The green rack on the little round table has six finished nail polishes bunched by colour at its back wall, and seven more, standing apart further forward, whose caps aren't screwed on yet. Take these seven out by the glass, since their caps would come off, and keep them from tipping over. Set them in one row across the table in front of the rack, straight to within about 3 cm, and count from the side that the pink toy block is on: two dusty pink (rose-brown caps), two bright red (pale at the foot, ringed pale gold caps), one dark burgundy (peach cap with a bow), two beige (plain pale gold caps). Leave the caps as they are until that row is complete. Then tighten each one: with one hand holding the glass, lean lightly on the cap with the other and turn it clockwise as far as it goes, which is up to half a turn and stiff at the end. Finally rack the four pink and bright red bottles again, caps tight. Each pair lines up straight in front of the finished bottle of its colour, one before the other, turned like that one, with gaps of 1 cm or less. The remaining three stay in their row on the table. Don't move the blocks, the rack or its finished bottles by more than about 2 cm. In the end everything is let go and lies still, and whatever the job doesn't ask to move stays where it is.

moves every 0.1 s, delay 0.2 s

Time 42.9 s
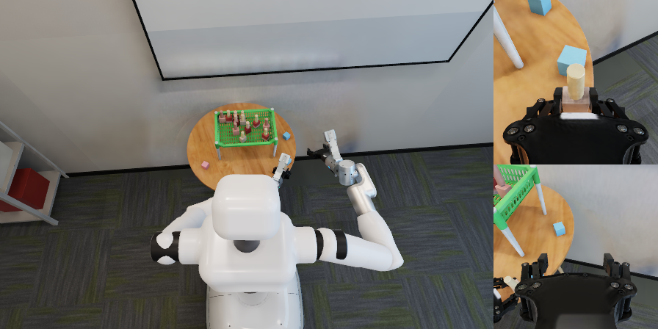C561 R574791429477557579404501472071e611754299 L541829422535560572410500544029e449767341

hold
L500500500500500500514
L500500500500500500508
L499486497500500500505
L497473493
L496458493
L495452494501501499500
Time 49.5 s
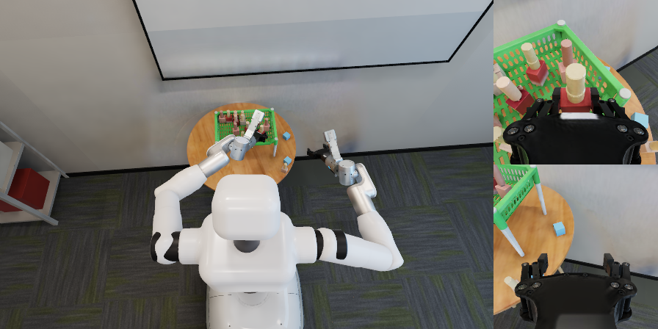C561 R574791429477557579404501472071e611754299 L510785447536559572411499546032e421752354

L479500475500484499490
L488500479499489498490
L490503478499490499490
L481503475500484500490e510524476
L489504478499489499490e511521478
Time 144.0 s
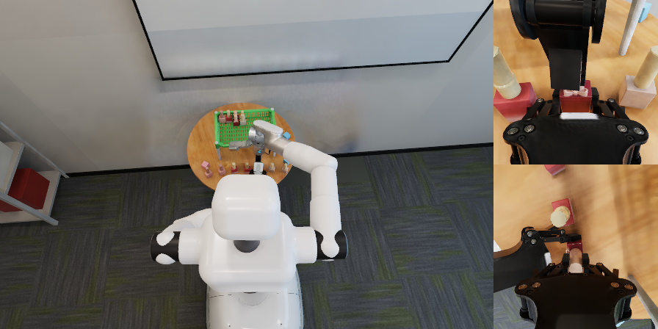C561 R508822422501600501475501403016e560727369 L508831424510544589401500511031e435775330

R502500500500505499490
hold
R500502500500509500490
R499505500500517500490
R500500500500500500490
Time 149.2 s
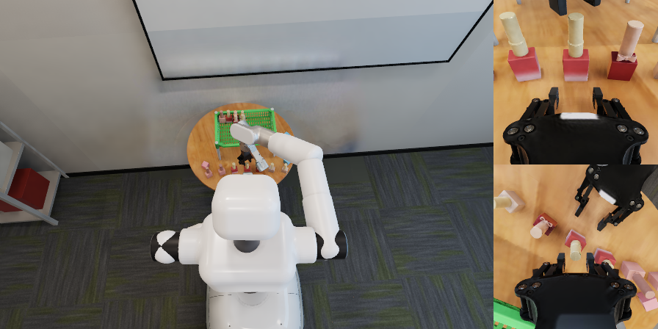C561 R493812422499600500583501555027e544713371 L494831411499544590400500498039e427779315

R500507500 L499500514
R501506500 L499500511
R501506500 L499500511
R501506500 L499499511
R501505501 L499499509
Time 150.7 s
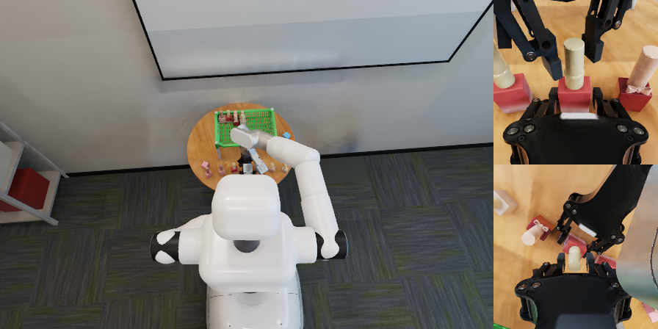C561 R493818422499600500583501555027e543718371 L493831423498544590400500498039e431778321

R501500500500500500484 L500499500500499500470
R500500499500500500486 L499499500500500500470
R500500499500500500486 L500500500500500500470
R500500500500500500486
hold
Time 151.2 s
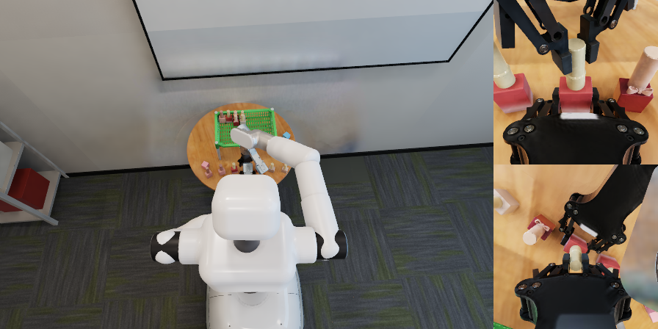C561 R493818422499600501583500556015e543718371 L493831423498544590400500498031e431778322

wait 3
R500503500500504500490
R500507500500508500490
R500508500500518500490
R500506499500527500490
R502503498500529500490
R502501498500529500490
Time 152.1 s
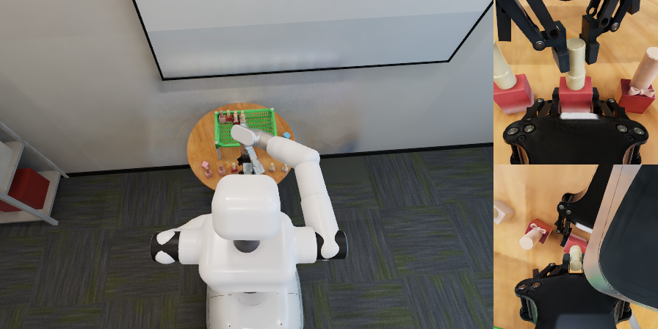C561 R493818423499600501592501538015e543718371 L493831423497544590400500497031e431778322

R502500498499530500490
R501502498499530500490e507511499
R500504499500529500490e506513499
R499505498499530501490
R500503498499530501490
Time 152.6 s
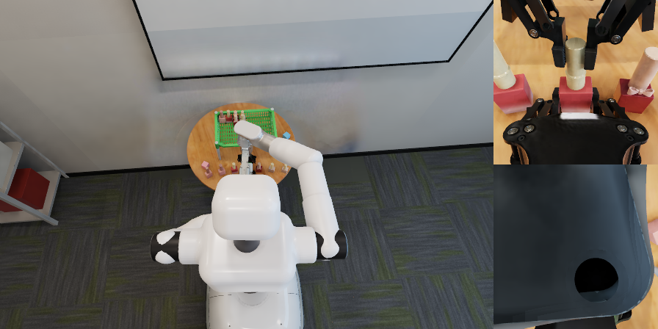C561 R494818422499600501599501484015e546720371 L493831423498544590400500497031e431778322

R500501498499530500490
R500500498500530500490
R500500500500500500490
R500500500500500500490
R500500500500508500490
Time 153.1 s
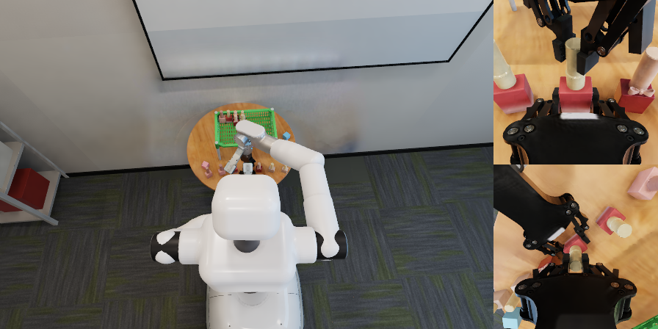C561 R494818422500600502581501441015e548723371 L493831423497544590400500497032e431778322

R500500500500504500490
R500501500500509500490
R500504500499518500490
R500500500500500500490
R500500500500500500490
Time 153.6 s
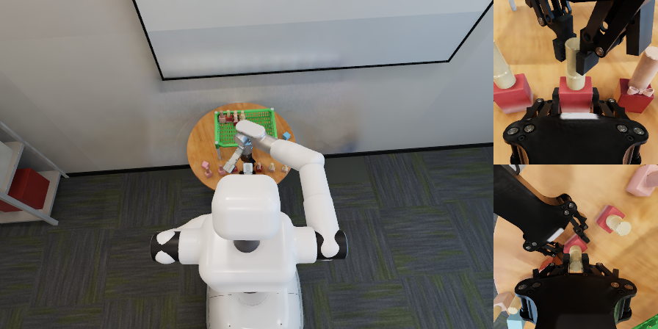C561 R494818422500600502576501435015e548723371 L493831423498544590400500497032e431778322

R500499500500505500490
hold
hold
hold
R500499500500501500515 L500500500500500500514
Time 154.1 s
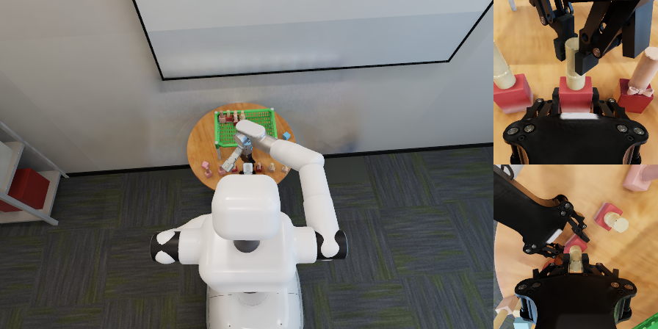C561 R494818422500600501571501430015e548723371 L493831423498544590400500497032e431778322

R500499500500500500515 L500500500500500500507
R502486500500500500512 L500500500500500500505
R504472500
R516471503
R528478503
R536483502e530476499 L499500500
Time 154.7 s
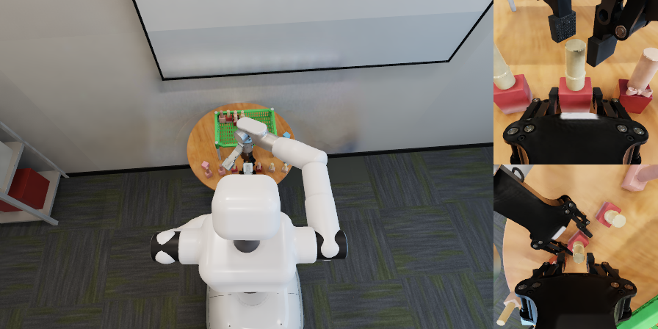C561 R496812422500600501571500429028e551720371 L493831423498544590400500498038e431778322

R521489501500519500500e516482500 L499487496
R510495503501537499500 L500473493
R501499500500537500500 L500466491499501499500
R500500499500533500500 L499466491497503499500
R500501500500529500500 L498468492496503500500
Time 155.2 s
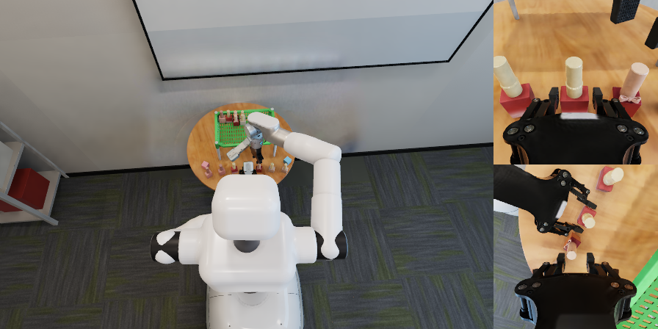C561 R505807422500600501542501409028e560713371 L494824421498545589400500498038e428778321

R499501499499529500500 L487472496494505500500
R499501499499533500500e498505500 L477474499492508500500
R498501499500527500500e499504500 L473478503494506501500
R500500500500524500500 L470486505495505501500
R499500499500527501500 L466495504494505501500
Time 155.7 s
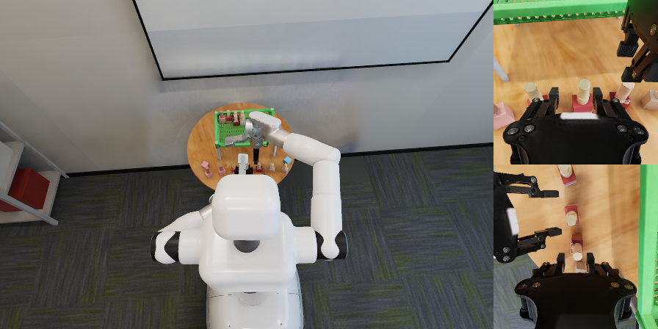C561 R505807422501600500485501401028e560716371 L489811418507555583400500508038e417775320

R499501499500529501500 L458496507494504502500
R503500501500517498500 L473496505497503501500
R502497504504512500500e502483500 L473495506498503501500
R499497503507508504500 L469498503495505501500
R494499496505506508500 L458497507494505503500e472482496
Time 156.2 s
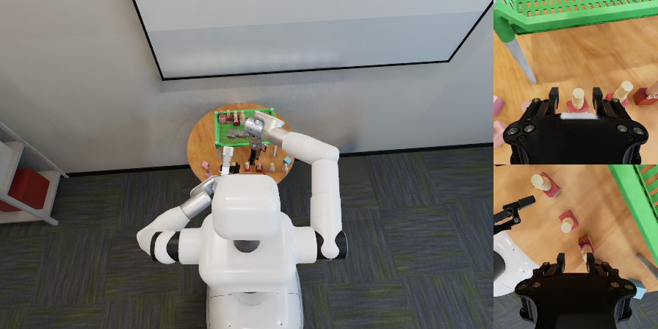C561 R503807421499600500448499414028e559714371 L475808419513563577401501517038e403769320

R494501494502504506500 L472496506497502502500e484490496
R492501494503505506500e515497497 L473497505496503502500
R489500494506507509500e519495496 L470500502492508502500
R496500496506505506500 L465496507494505503500
R494500494507507507500 L470496507492506505500
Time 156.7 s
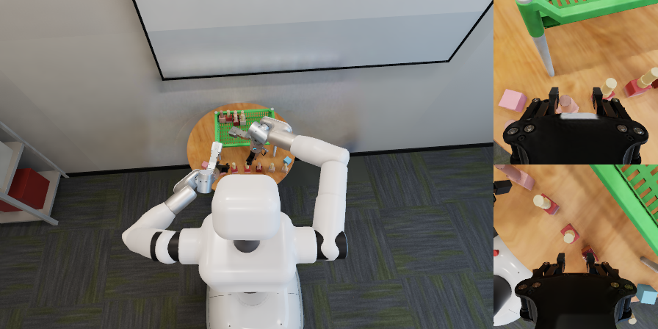C561 R499807420487599510438500421028e568716370 L462809419520571568404501527038e393762319

R487500492509509510500 L477499503488511505500
R487502488509509511500e522507491 L476497506488511506500
R487502489510510511500e519508492 L479498506488511507500
R489502489510510509500 L483498506489511507500
R487503487510509509500 L484497506489511508500e497468531
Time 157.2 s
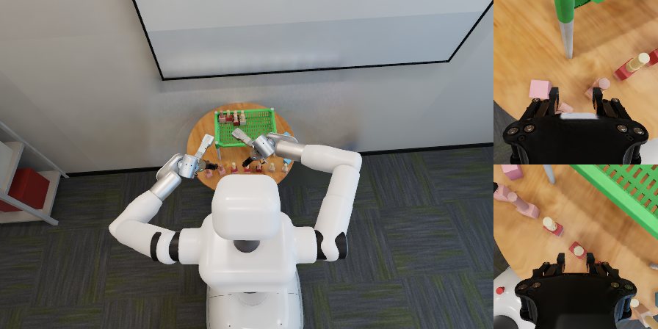C561 R494806419474592530426501433028e579719366 L450809419524585548410501543038e386751326

R485502488511509509500 L486497505489511509500e499464533
R486503488511510508500 L485496507490512510500
R486505487511510508500 L488496507491512510500
R485507487511509508500 L491496506491511510500
R485511486511508507500 L492497505491511510500
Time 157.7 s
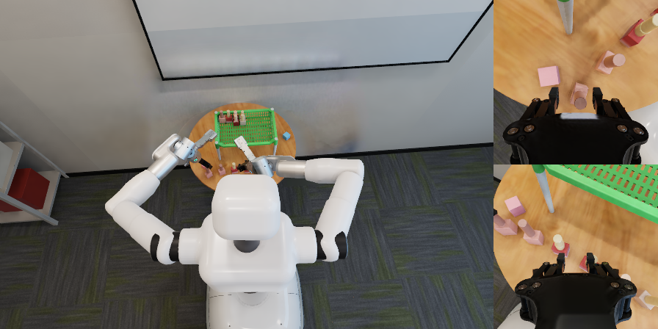C561 R488805417469577555414502449028e583727363 L444810419519596522422501562038e387736341

R485513486511509506500 L492497505491512511500e520459532
R486519486512509505500 L492497505491512511500e525459531
R486523487512509505500 L490495507493512513500
R491534489508507503500e476539487 L493495507497507508500
R494538491506505502500e481535485 L499497504500502502500
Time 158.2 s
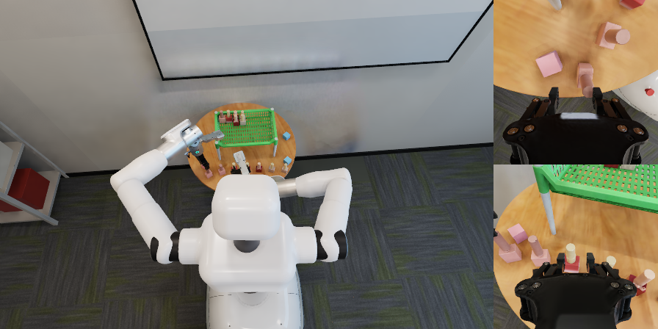C561 R481809414473557578406501466028e576741360 L440811419504600501437502578038e395721355

R499535494504504501500 L498499502
R498524495502502500500 Le502491502
R499518498501501500500 Le503489503
R499516499502501500500 L497498502
R499515498e495514490
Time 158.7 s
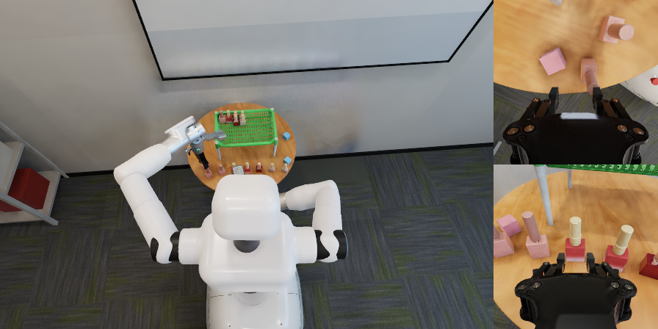C561 R479822412477548585403500474028e568755355 L439810420501600499440501580038e399716358

R498513497501500500500e497513490
R500511498
R500509499501501500500 Le504489503
R499507500 Le505488504
R498508498 L498498502
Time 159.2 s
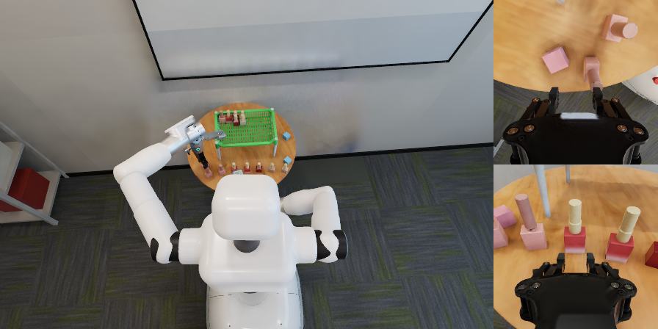C561 R480828411478546586403501475028e566759352 L439810420501600499440501580038e399714359

R499508498501500501500
R499506498e499507493
R499504498e500505495
hold
hold
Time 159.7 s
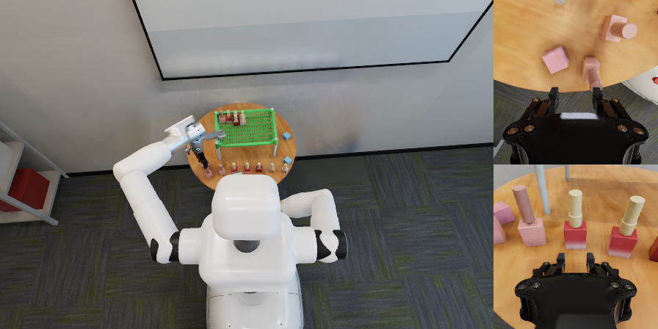C561 R479831411479544587403500476028e564762350 L439810420500600500440500580038e400712359

hold
hold
hold
R499500504500500499509 L514500501500500500491
R498501508500500499509 L527500502500500500491
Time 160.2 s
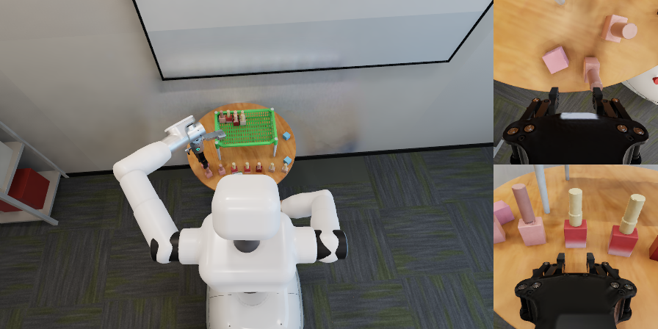C561 R479831411479544587403500476028e564762350 L439810420500600500440500580038e401712360

R497500510500499500506 L537501501499501500494
R497499511 L538502500
R498499512 L539502500
R498499508 L524502499e518495507
R498498507e499503497 L523501499e519492507
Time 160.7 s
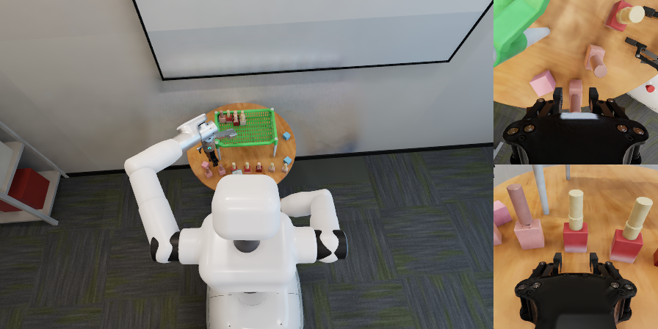C561 R478832415478545587403501475036e563762350 L453810422500600500440500580030e409714364

R497498508e499503497 L525499503
R498500508 L535499501
R499501505 L524501499
R498500504 L519504499e518495504
R498500505 L517506500e520494505
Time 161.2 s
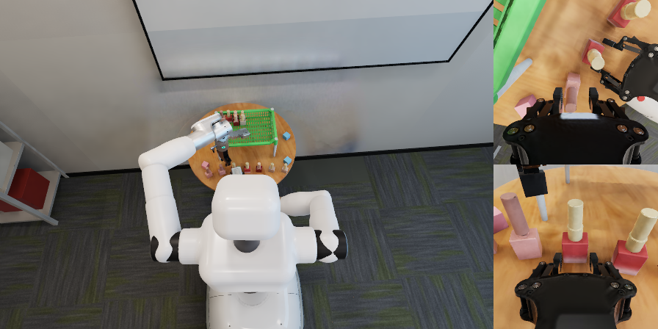C561 R478832419478544587403501475036e562762350 L467810422500600500441500580030e419713368

R498499506 L516505502
R498499505 L513504502
R498498504 L511505499
R498498505 L506507498e511495502
R499498506 L502508498e509493501
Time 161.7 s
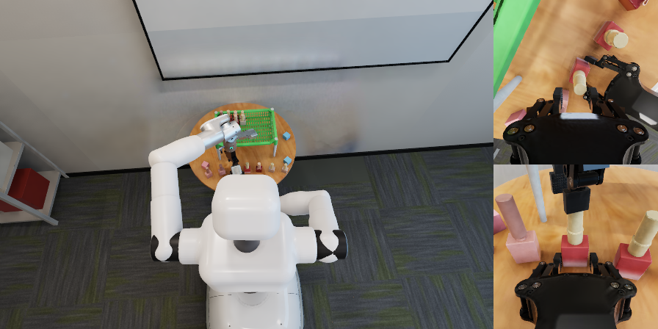C561 R477833420478545587403501475036e561762350 L475812422500600500441500580030e427713369

R498498506 L496506503
R498498505 L498506502
R498498505e499503497 L500508500
R499498505e499503497 L500509499
L499505499e505496501
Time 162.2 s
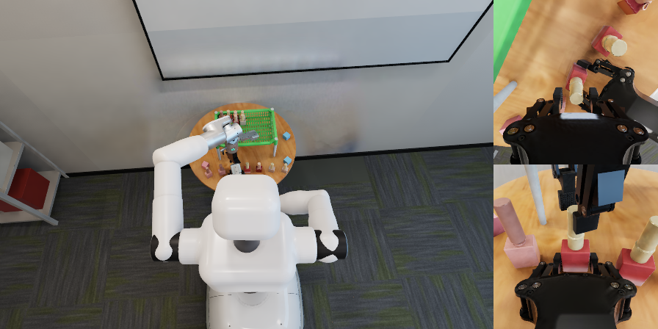C561 R476832423478545587403501475036e560762350 L476815422500600500440500580030e431712370

L499502499e504494501
L498499501
hold
hold
R499500500500500500464 L500500500500500500471
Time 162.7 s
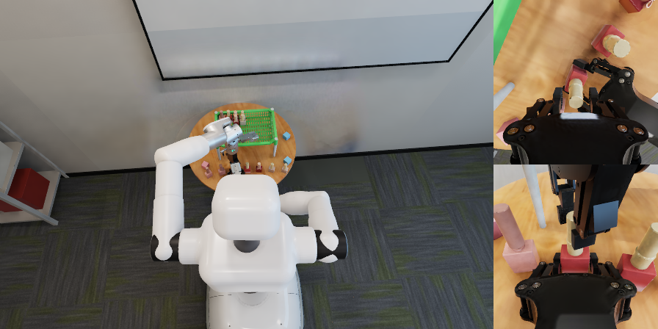C561 R476832423478544587403501475036e560763349 L476817422500600499440501580030e432712370

R499500500500500500464 L500500500500500500471
R500500499500500500470 L500500500500500500483
R500500499500500500469 L500500500500500500487
R500500500500500500469 L500500500500500500487
R500500500 L500500500500500500487
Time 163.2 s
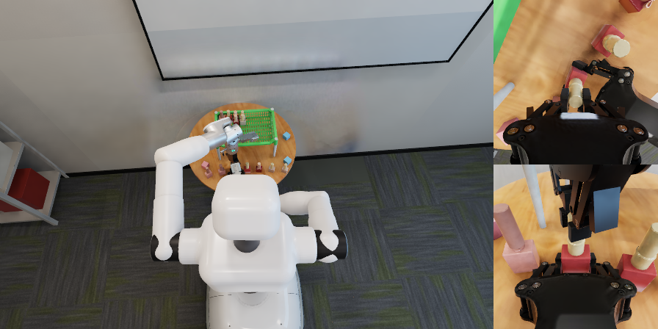C561 R476832423478544587403501475031e560763349 L476817422500600499440501580015e432712370

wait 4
L500503500500504500490
L500508500500507500490
L500508500500505500490
L499505499500515500490
L499501499500527500490
R498500499 L498498498501531501490
R498500499 L499500498500536501490
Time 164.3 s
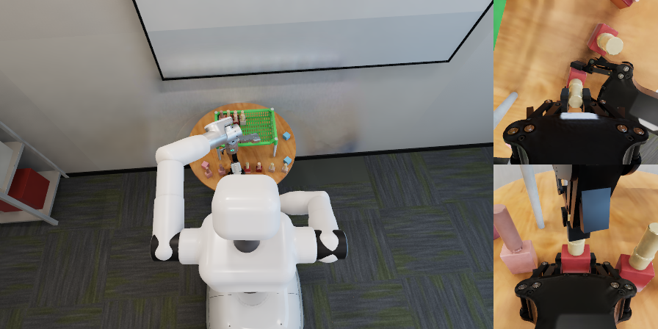C561 R477832424479544587403501476031e560763349 L477817423501600499454501589015e433710370

R498500499 L498501498500534502490e497501500
L499503499500530501490e492509500
L502505499499528498490
L500505499499529499490
L499504498500530500490
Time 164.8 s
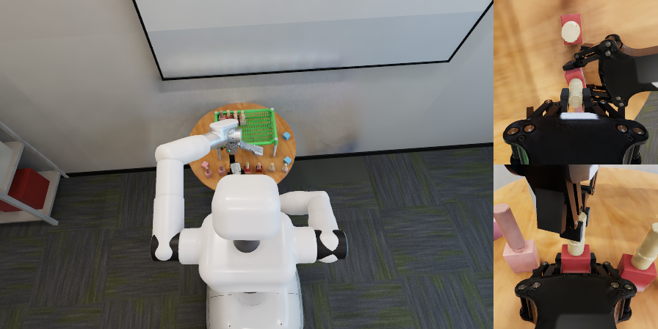C561 R476832424478544587403501476031e560763349 L476817423499600500512500599015e433708370

L500501498500530501490e492507500
L500500500500500500490
L500500500500500500490
L500500500500509501490
L500500500500505501490
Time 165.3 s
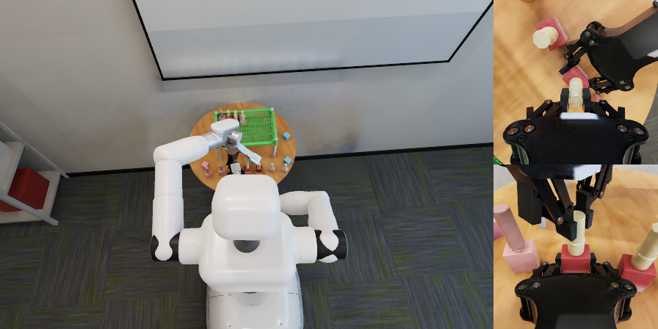C561 R476832423478544587403501475032e560763349 L476817423499600500545501589015e432709370

L500501500500509499490
L500504500499517499490
L500500500500500500490
L500500500500500500490
L500500500500505499490
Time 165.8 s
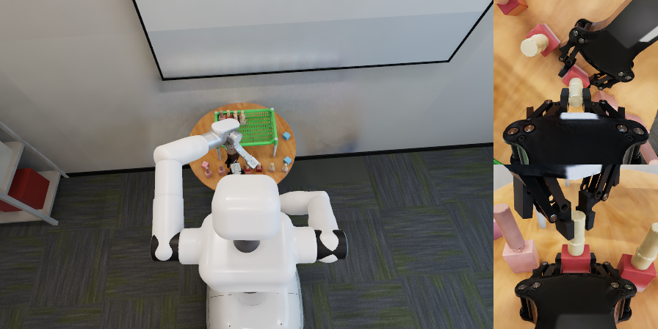C561 R476832423478544587403501475032e560763349 L476817423499600500559501581015e432709370

hold
hold
hold
R500500500500500500514 L500500500500500500515
R500500500500500500507 L500500500500500500515
R503500487500500500505 L500489500500499500513
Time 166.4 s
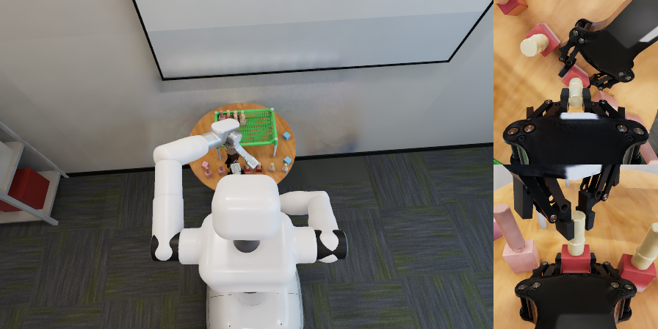C561 R476832423478544587403501475032e560763349 L476817423499600500560501580015e432709370

R506499475 L499478500500498500500
R498501468499496500500 L495480501500490500500e487493498
R487500468499493500500 L492488500500483500500e486499498
R491500482500495500500e504505493 L495496498499489500500
R483501493500494500500e497504496 L496500498499490500500
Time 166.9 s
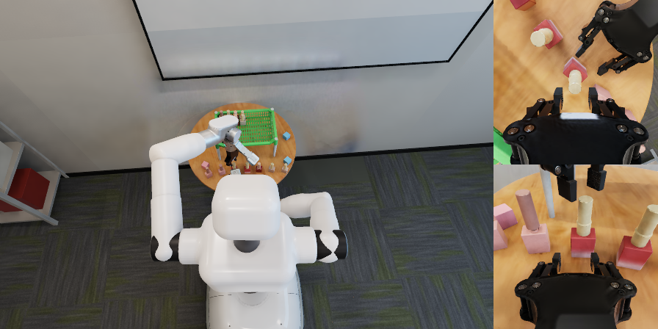C561 R475831414475545586404500472039e563764348 L475811423499600500552501585029e429706370

R475501499500492500500 L495500499500486500500
R475498500500492501500 L494501499500488500500
R490498502501497500500 L494501498500487500500
R500499503 L493501497500482500500
R501499502 L491501497499481500500
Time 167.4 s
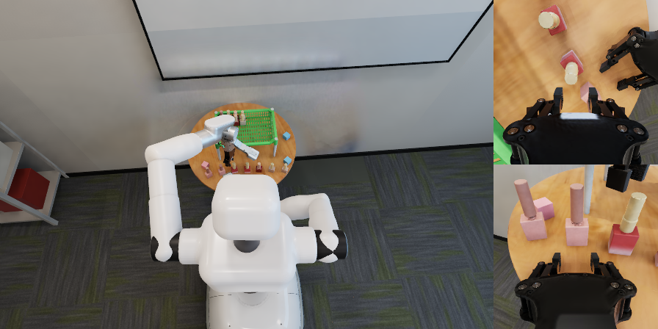C561 R465832409464545582409499460039e561765347 L472810422499600500533501594029e426706369

R502500503 L491501497499481500500
R502500503 L491501498500481500500
R501499502 L492501497500481500500
L492501497500481499500
L492501497500481499500
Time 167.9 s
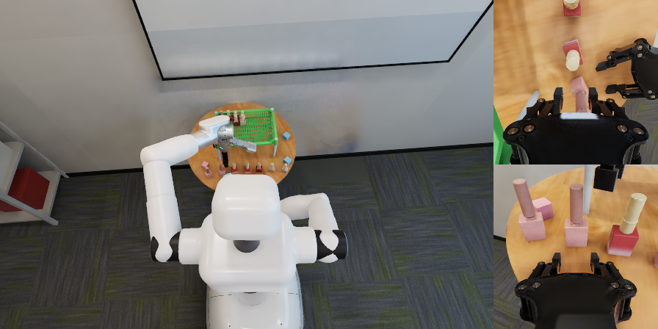C561 R465832409464545582408500460039e561765347 L468810422499600500502501600029e422707368

Re502503496 L491501497499481500500
Re502503496 L491501497499481500500
R501502499 L495501498499489500500
L495502498499490499500
L495501498500486500500
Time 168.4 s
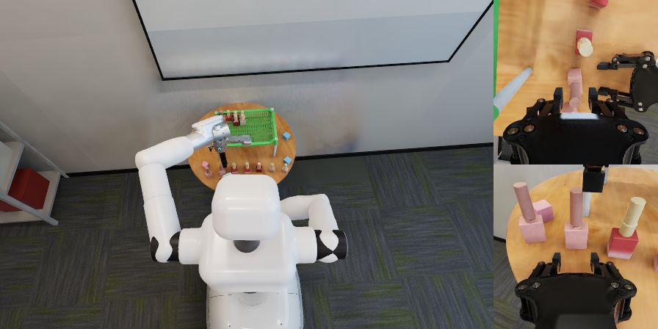C561 R465831410464544582408501460039e561765347 L464810421499600500467500594029e416711367

L494501498500488500500
L496502496499488499500e495502498
L493501496499485500500e495503498
L491500499499488501500
L497501499499495500500
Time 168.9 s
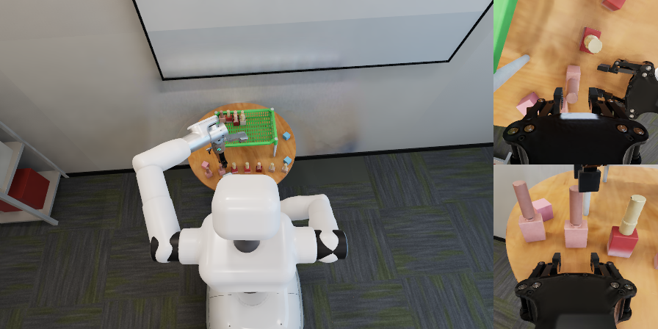C561 R465832409464544582408500460039e561765347 L462810420500600500447501585029e414714366

L499502499
hold
hold
R496501509 L499506499
R493501517 L500510499
R493500519 L501512499500499499500
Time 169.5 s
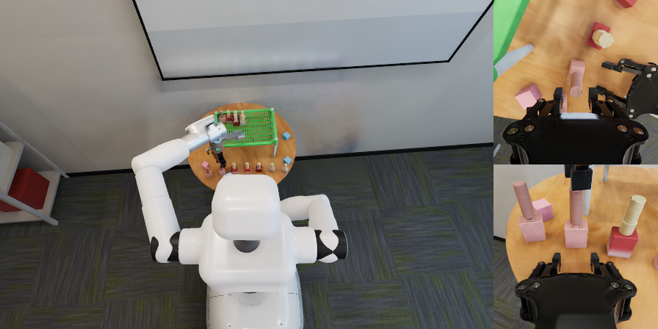C561 R465832410464544582409500460039e561765347 L460810420500600499441501580029e413715365

R495498513 L501508499
R496498510 L500506499e505490503
R495499510 L500505500e507486504
R496498511 L496502504
R496498509 L499502503
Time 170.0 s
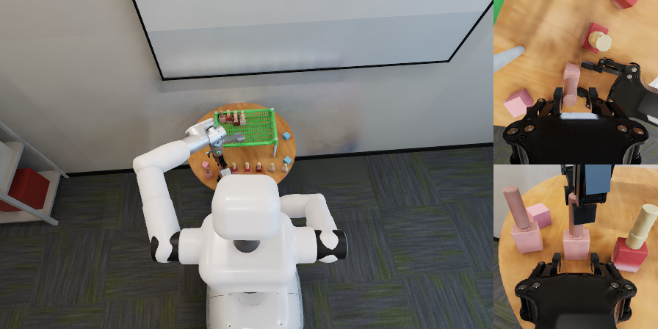C561 R462833416464545582409500460039e557765348 L461815419502600498440503580029e414716366

R496498509 L500503501
R496498508e496502498 L500504500e506493502
R497498509e497503497 L500505499e508491503
R498500504 L498501502
L499500502
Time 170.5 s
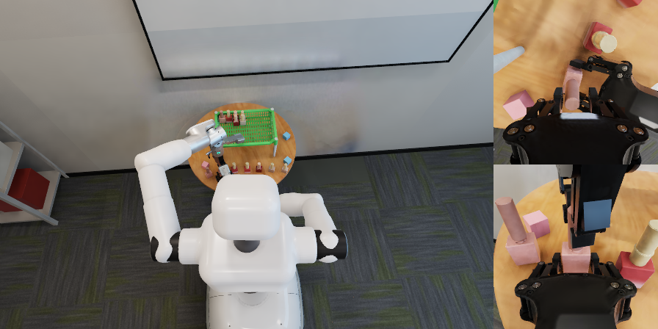C561 R460832420464544582409501460039e555765348 L461817419501600498440502580029e416713367

hold
hold
hold
R500500500500500500461 L500499501500500500472
R500500500500500500462 L500499501500500500472
R500500500500500500469 L500499501500500500483
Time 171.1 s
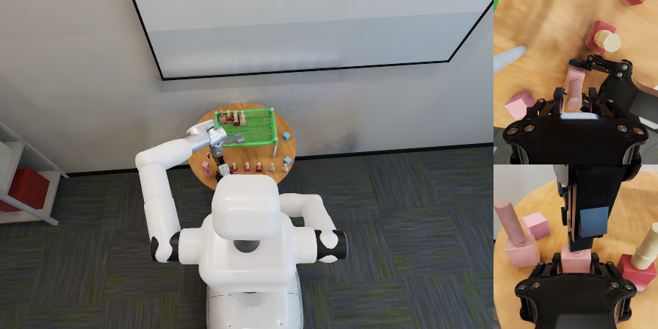C561 R460832421464544582408500460035e554765347 L460817419500600499440501580023e417712367

R500500500500500500469 L500500500500501500486
R500500500500500500469 L500500500500500500486
L500500500500500500486
hold
hold
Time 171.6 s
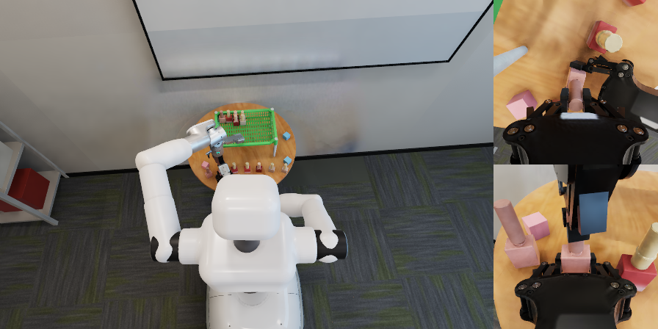C561 R460832421464544582408500460032e554765347 L460817420500600499440501580015e417712367

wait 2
L501503500500504500490
L501507500501508500490
L501507500501517501490
L500504499500524501490e509488503
L499501498500526501490
R498500499 L498498498500526501490
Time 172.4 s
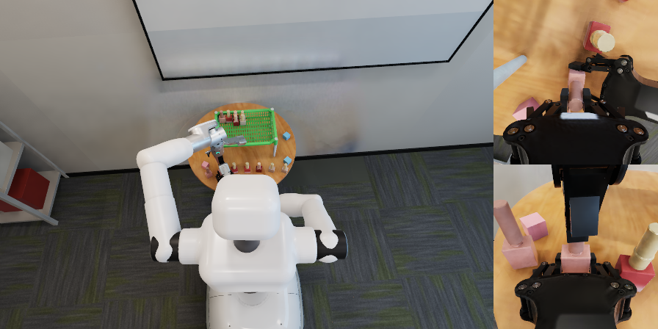C561 R460832421465544582408501460032e554765347 L461818420500600500455501589015e418710368

R498500499 L499497498500525501490
L499499498499524500490e497500499
L500502499499525500490e495506499
L500505498500524499490
L500505498500524500490
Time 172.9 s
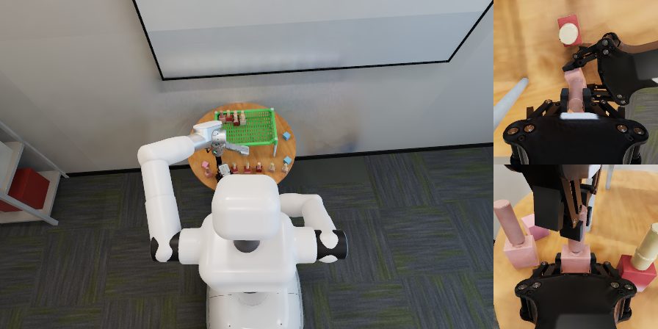C561 R460832421464544582408500460032e554765347 L460817420499600500501500600015e421705368

L500504499499524500490
L500504499499524500490e496509499
L500504499500525500490e493511499
L501505498500523499490
L500504498500524499490
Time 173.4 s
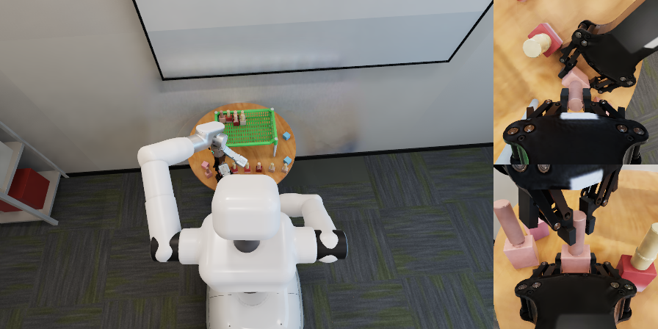C561 R460832421464544582408500460032e554765347 L460818420498600500546501589015e420707368

L500503498500525500490
L500502498500524500490e496507499
L500503498499524500490e495510499
L500505498499523499490
L500506498499524500490
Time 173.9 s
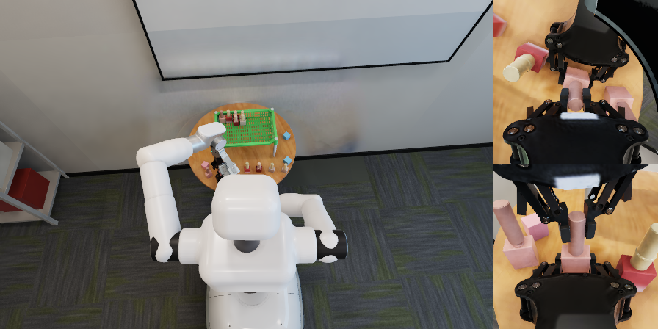C561 R460832421464544582408500460032e554765347 L460818421499600501581501559015e419708368

L500505498499524500490
L500501498500524500490e497505499
L500502498500529500490e496506499
L501503498499526499490
L501504499499524499490
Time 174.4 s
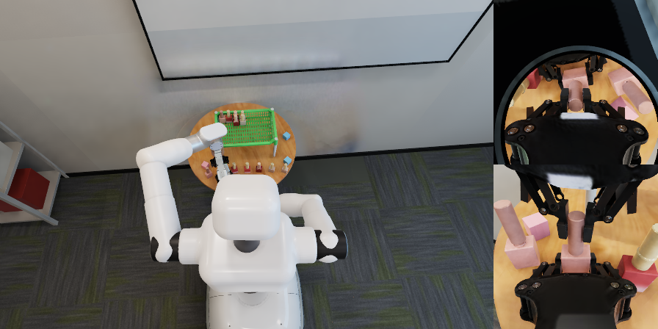C561 R460832421464544582408500460032e554765347 L460818421498600501599502517015e418709367

L501505499500524500490
L500500500500500500490
L500500500500500500490
L500500500500507500490
hold
